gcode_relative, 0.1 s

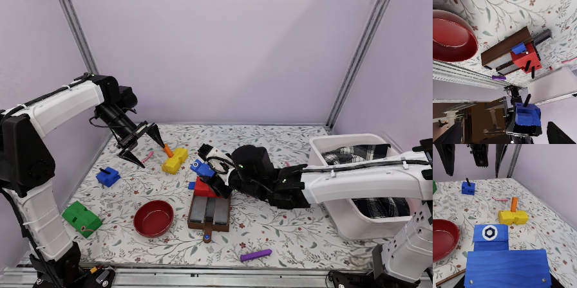R 238 38 205, 63 68 -37, 78 -56 28, 60. L 285 217 222, -22 -62 -75, 82 -54 21, 86. Camera -172 9 649, 77 2 -64, 2 -100 -1

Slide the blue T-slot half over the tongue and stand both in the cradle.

T1 G91 G1 X-0.2 Y-0.4 Z-0.9 A0.0 B0.0 C0.0 S19.5
T2 G91 G1 X4.4 Y12.8 Z-5.6 A1.9 B-0.6 C0.5 S86.2
